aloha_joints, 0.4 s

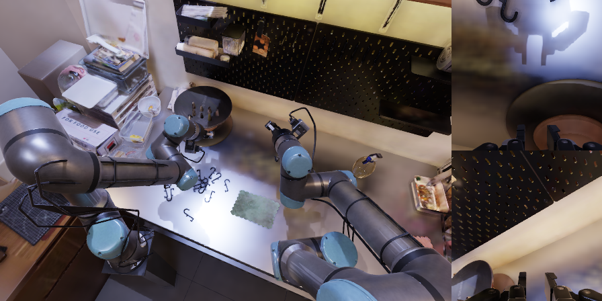R joints 99 -112 146 -180 -95 -134, 421 -183 295, 84 5 -55, -32 -76 -56, 23. L joints 42 -85 133 -170 -76 -35, 490 106 142, 52 -22 -83, 20 97 -14, 27. Camera -192 -24 1038, 56 3 -83, 6 -100 0
[0.726, -1.482, 2.329, -2.970, -1.330, -0.616, 0.30, 1.736, -1.958, 2.542, -3.148, -1.659, -2.343, 0.26]

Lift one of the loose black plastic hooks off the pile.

[0.770, -1.473, 2.206, -2.418, -1.521, -0.889, 0.29, 1.736, -1.958, 2.542, -3.148, -1.659, -2.343, 0.26]
